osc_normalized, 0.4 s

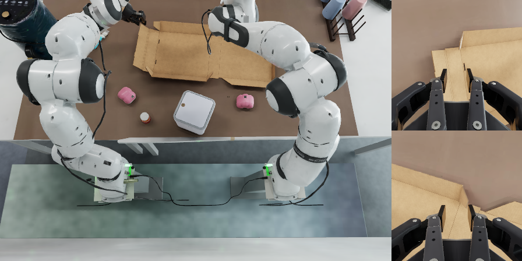R 667 -91 135, 34 23 -91, 22 -96 -16, 36. L 667 270 131, 23 -38 -90, -25 -91 32, 36. Camera -156 16 1131, 27 0 -96, -1 -100 0

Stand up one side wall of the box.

[0.035, 0.067, -0.012, -0.015, -0.011, 0.221, -0.02, -0.199, 0.203, -0.016, -0.194, 0.113, 0.050, 0.19]
